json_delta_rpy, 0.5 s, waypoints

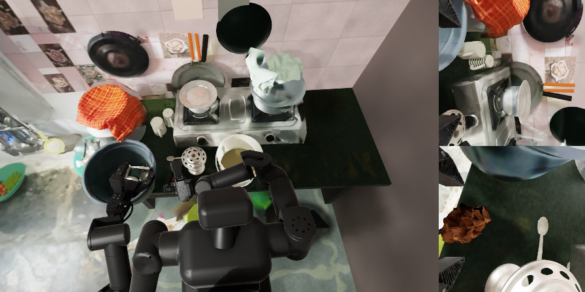R 351 215 81, 42 29 -86, 27 -95 -18, 94. L 372 334 306, 93 -25 -27, -26 -97 -1, 108. Camera -97 5 1289, 48 -1 -88, -6 -100 -2

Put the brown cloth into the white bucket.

{"right": {"position": {"x": 6.7, "y": 4.7, "z": -13.7}, "rotation": {"roll": 0.1, "pitch": 0.5, "yaw": 0.0}, "grip": 0.81}}
